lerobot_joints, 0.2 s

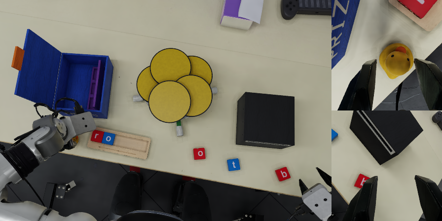R joints 50 -61 -56 -15 28 -3 54, 197 -331 151, 74 28 -62, 64 -57 51, 43. L joints -66 92 -74 -23 -40 60 -39, 214 281 39, 6 4 -100, -85 -52 -7, 44. Camera 134 -1 846, 24 4 -97, 16 -99 0
{"right_j1.pos": 50.1, "right_j2.pos": -61.0, "right_j3.pos": -55.5, "right_j4.pos": -15.4, "right_j5.pos": 28.5, "right_j6.pos": -2.6, "right_j7.pos": 53.7, "right_grip.pos": 52, "left_j1.pos": -65.8, "left_j2.pos": 92.2, "left_j3.pos": -74.2, "left_j4.pos": -23.5, "left_j5.pos": -39.8, "left_j6.pos": 60.2, "left_j7.pos": -39.5, "left_grip.pos": 52}

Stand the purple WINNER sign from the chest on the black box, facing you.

{"right_j1.pos": 50.1, "right_j2.pos": -61.0, "right_j3.pos": -55.5, "right_j4.pos": -15.4, "right_j5.pos": 28.4, "right_j6.pos": -2.6, "right_j7.pos": 53.7, "right_grip.pos": 52, "left_j1.pos": -72.0, "left_j2.pos": 95.2, "left_j3.pos": -74.1, "left_j4.pos": -26.0, "left_j5.pos": -35.5, "left_j6.pos": 61.8, "left_j7.pos": -49.0, "left_grip.pos": 53}
